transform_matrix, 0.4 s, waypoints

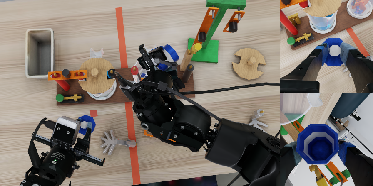R 373 -112 161, 76 -29 -59, 65 42 63, 44. L 246 101 135, 71 -40 -58, -49 -87 0, 16. Camera 132 -15 817, 24 -4 -97, -15 -99 0
right matrix: -0.065 0.650 0.757 0.373 0.860 0.421 -0.288 -0.112 -0.506 0.633 -0.586 0.161; gripper: 0.044
left matrix: 0.503 -0.491 0.711 0.246 -0.283 -0.871 -0.402 0.101 0.816 0.001 -0.577 0.135; gripper: 0.016

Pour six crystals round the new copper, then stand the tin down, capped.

right matrix: -0.103 0.787 0.608 0.345 0.993 0.121 0.012 -0.114 -0.064 0.604 -0.794 0.167; gripper: 0.000
left matrix: 0.504 -0.491 0.711 0.246 -0.283 -0.871 -0.401 0.101 0.816 0.001 -0.578 0.135; gripper: 0.000
